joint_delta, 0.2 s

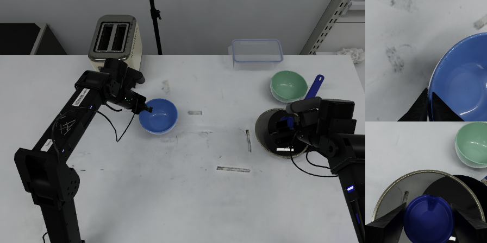R joints -2 76 73 -45 -10 -13, 370 -292 169, 62 16 -77, 24 -97 -1, 52. L joints -11 123 111 -58 20 17, 471 143 89, 22 -39 -89, -55 -80 22, 5. Camera 65 -15 795, 45 3 -89, 1 -100 -3

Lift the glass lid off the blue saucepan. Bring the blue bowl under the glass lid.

R559463463485475461459 L450525530456527594495
